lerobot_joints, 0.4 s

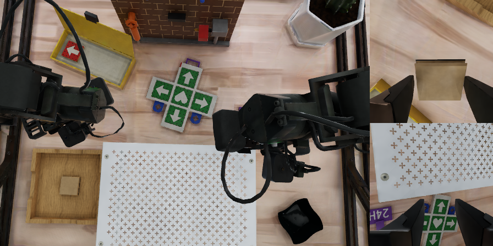R joints 9 85 78 -56 -7 -81, -78 -111 216, -20 44 -88, 1 89 45, 28. L joints -3 82 54 -63 -1 59, -11 233 96, 2 -2 -100, -46 89 -2, 45. Camera -116 -12 742, 14 0 -99, 3 -100 0
{"right_j1.pos": 9.4, "right_j2.pos": 84.6, "right_j3.pos": 77.7, "right_j4.pos": -55.6, "right_j5.pos": -7.5, "right_j6.pos": -81.0, "right_grip.pos": 35, "left_j1.pos": -2.8, "left_j2.pos": 82.0, "left_j3.pos": 53.7, "left_j4.pos": -62.9, "left_j5.pos": -1.1, "left_j6.pos": 59.0, "left_grip.pos": 57}

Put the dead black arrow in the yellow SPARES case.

{"right_j1.pos": 9.4, "right_j2.pos": 84.6, "right_j3.pos": 77.7, "right_j4.pos": -55.6, "right_j5.pos": -7.5, "right_j6.pos": -81.0, "right_grip.pos": 35, "left_j1.pos": 14.9, "left_j2.pos": 89.7, "left_j3.pos": 54.9, "left_j4.pos": -51.5, "left_j5.pos": -7.5, "left_j6.pos": 110.7, "left_grip.pos": 49}
